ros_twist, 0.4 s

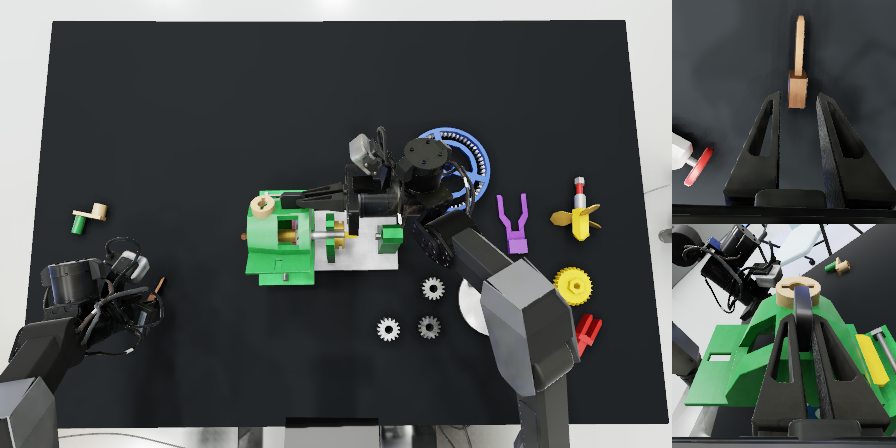R 451 53 206, -2 100 0, 80 1 -60, 9. L 295 353 45, 19 -9 -98, -39 -92 0, 20. Camera 325 3 853, 14 0 -99, 0 -100 0

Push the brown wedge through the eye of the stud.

right_twist: {linear: {x: 0.000, y: 0.000, z: 0.000}, angular: {x: 0.00, y: 0.00, z: 0.00}}
right_gripper: {position: 0.000}
left_twist: {linear: {x: 0.001, y: 0.001, z: 0.002}, angular: {x: 0.00, y: -0.01, z: 0.00}}
left_gripper: {position: 0.020}
